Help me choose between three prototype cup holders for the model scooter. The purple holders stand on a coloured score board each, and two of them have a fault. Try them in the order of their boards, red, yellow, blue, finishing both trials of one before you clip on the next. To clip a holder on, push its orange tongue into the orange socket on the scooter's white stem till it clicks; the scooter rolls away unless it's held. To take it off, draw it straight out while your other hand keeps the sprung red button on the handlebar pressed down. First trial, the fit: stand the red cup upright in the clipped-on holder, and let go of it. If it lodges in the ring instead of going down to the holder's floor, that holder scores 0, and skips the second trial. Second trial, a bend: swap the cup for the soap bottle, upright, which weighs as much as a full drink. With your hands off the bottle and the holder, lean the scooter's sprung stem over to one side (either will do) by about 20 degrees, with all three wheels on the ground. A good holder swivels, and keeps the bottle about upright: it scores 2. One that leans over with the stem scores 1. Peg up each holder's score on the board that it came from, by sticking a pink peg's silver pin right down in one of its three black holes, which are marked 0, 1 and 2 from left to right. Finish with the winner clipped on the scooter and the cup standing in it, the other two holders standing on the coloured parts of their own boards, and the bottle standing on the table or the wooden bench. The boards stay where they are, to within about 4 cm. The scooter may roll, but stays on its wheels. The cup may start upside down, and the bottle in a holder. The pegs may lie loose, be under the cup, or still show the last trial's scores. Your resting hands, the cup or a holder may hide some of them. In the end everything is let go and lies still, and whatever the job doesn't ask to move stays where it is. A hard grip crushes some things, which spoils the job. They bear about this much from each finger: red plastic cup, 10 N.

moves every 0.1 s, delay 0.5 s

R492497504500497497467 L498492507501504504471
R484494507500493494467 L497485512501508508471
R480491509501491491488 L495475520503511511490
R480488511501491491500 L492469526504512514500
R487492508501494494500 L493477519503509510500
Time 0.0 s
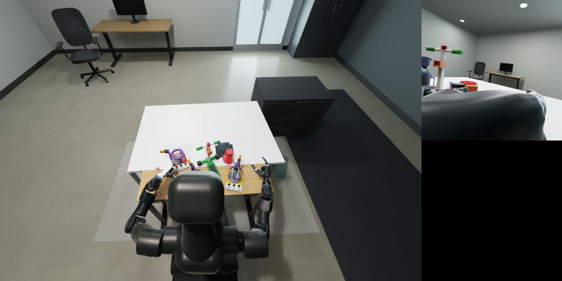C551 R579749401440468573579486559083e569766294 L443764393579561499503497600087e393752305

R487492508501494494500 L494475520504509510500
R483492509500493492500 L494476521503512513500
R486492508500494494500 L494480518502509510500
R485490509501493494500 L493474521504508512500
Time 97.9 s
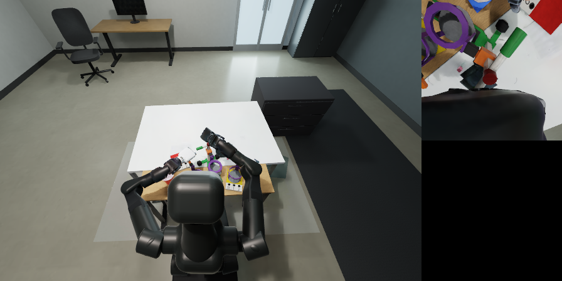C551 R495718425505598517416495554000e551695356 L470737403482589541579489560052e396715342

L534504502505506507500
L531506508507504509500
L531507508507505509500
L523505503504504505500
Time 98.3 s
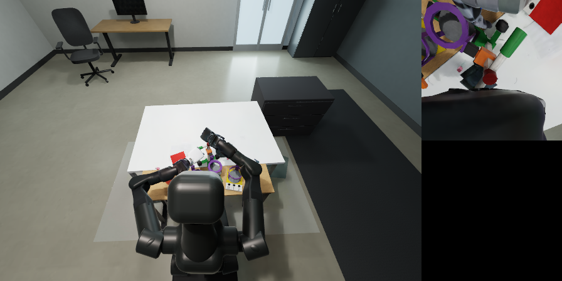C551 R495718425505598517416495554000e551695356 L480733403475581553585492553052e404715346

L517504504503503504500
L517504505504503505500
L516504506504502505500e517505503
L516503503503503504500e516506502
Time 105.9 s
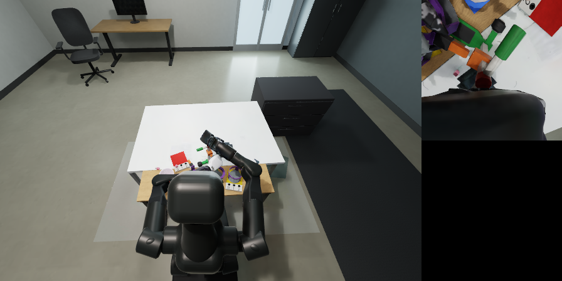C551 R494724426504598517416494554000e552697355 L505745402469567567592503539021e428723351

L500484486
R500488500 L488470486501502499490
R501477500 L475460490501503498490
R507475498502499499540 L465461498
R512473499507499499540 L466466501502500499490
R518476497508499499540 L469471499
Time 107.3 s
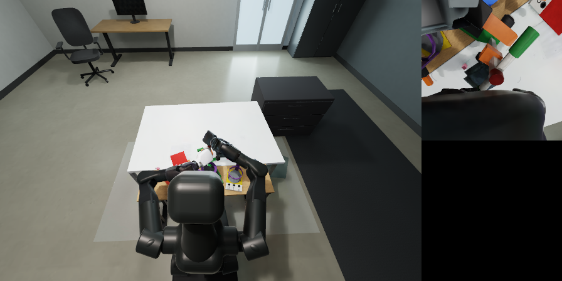C551 R501720420509596525413496549052e562696353 L487722397473568568592499538021e410710350

R523499495509499499500 L472498508500494499490
R522502496509499499500 L472500508499494499490
R523505495512498498500 L468501510499493499490
R526511492511498497500 L462500512500491499490
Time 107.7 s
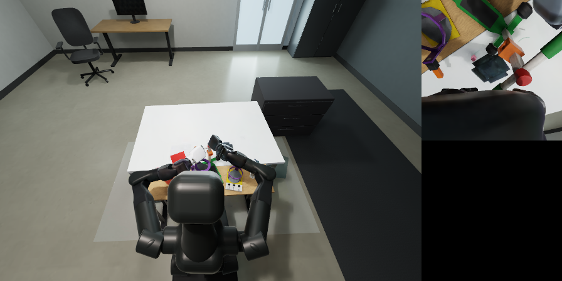C551 R510722416516592535412497547052e572699349 L476717400469567567590497544021e402707348

R520507495507499498500 L471500509500493499490
R520506495508499498500 L472500508499494499490
R522507495512498498500 L468499510499493498490
R525512492512498497500 L460498513500491498490
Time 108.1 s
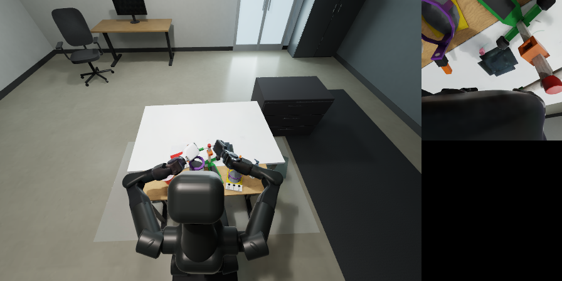C551 R518727413519586546410496544052e581704344 L466716404465568564586496551021e396706344

R520510494507499498500 L471500509500494499490
R519508494507499498500 L472501508499494499490
R522507495511498497500 L468501510499493499490
R525510493512498497500e520520473 L461500512500491499490
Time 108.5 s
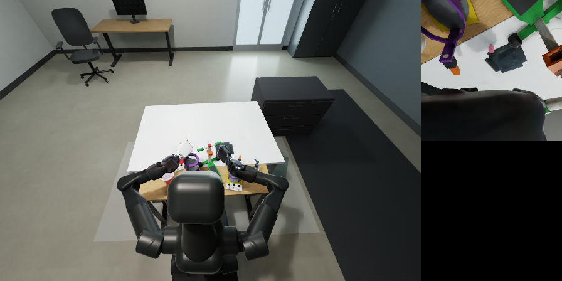C551 R526735409523579557409497541052e589710337 L452715409460569560579493561021e390705340

R521510495507499498500e514518478 L471501508500494499490
R520512494507499498500 L475506510499495499490
R523511494511498496500 L472510515499494499490
R527514493511498496500 L466514518499492499490
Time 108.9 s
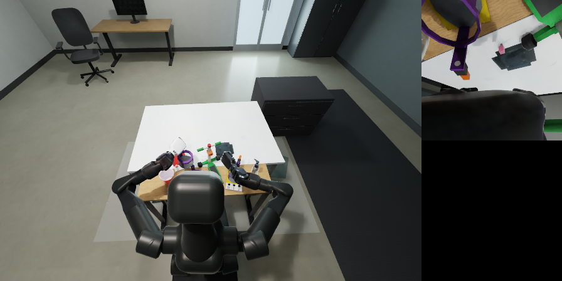C551 R532741406525572565408498538052e594715331 L443715413456569557574492567021e386704337

R522512495506500497500e510517476 L476510511499495499490
R513500500503501499500e504514484 L483517513499497500490
R504492503503500501500 L487523518500498500490
R499489504504499501500 L484530522499496500490
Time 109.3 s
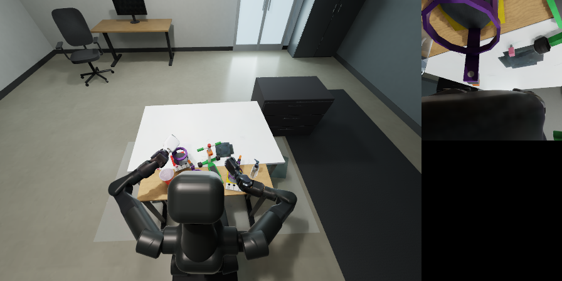C551 R539747402526563573406499534052e599722322 L433715418453570554568490573021e383704335

R499486506504500501500 L492525513
R500486506504500501500 L496526512
R500488505e499505497 L498528517
R500493503e499507496 L497533519
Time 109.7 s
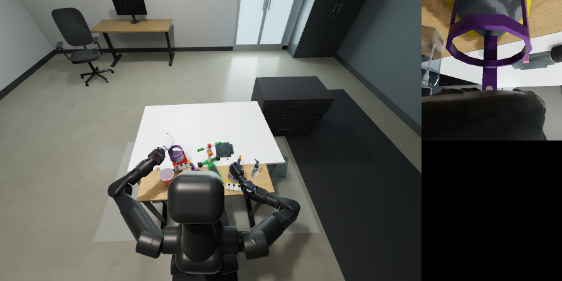C551 R544754399529561574406502535052e602727315 L424719425450570551563489577021e383706334

R499497501 L499528511
R499503498 L500523509
L500518510
L499518510
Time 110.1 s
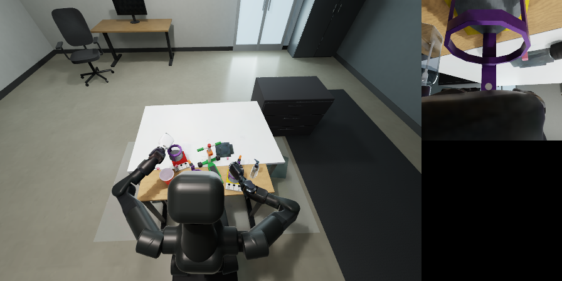C551 R544750401528558577406500535052e602728315 L421730433449570550561489578021e387711336

L500516507
L500514506
L500511504
Re499506496 L500510504
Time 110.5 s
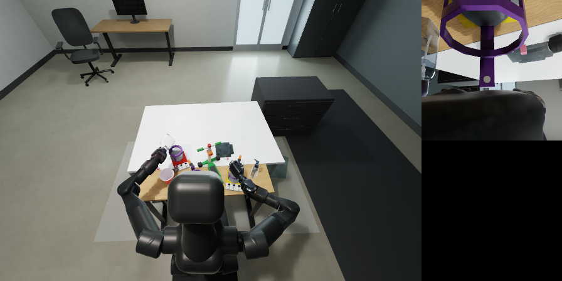C551 R544751400528558577406500535052e601729315 L421738437449571549561490579021e391714338

Re499506496 L500509503
L500509503
L500508504
L500507502
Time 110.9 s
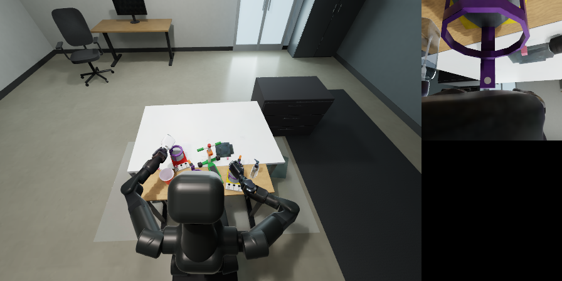C551 R544750401528558577406500535053e601730314 L420742440449571549561490579021e393716339

L501504500
L502501500
hold
hold
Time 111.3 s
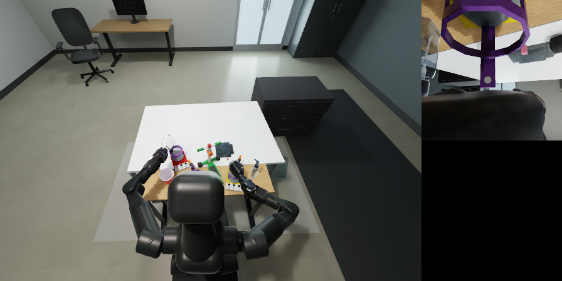C551 R545750401528558577406500535053e601730314 L420744441449571549561490579021e394716340

hold
hold
hold
hold
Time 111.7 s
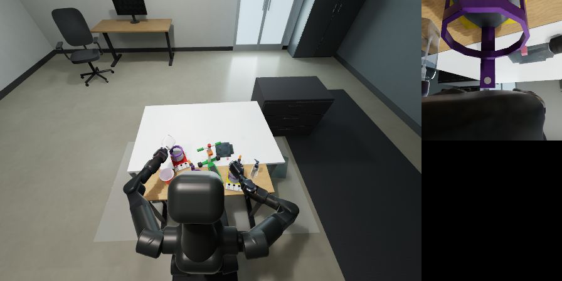C551 R544750401528558577406500535053e601731314 L420745441449571548561490579021e395717340

L500509501500500499490
L500516501500500498490
L501519501499501498490
L500518500
L498515499
L500511499
L500510499
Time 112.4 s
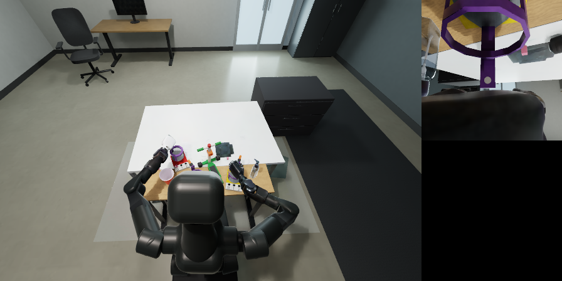C551 R545750401528558577406500535053e601731314 L421748442451571550562489578021e396718340

L500508499
L499507500
L499508500
L499507500
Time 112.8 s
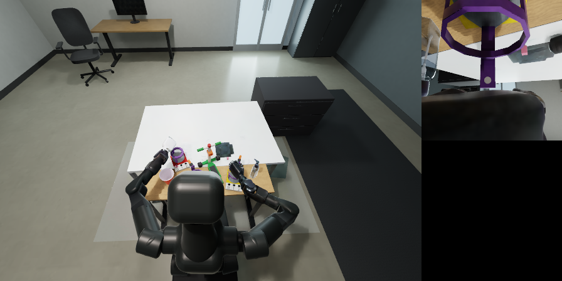C551 R545750401528558577406500535053e601731314 L421752442451572549562489577021e397720340

L500505499500499500540
L500502499500499500540
L499502499500499500528
L499502499500500500508
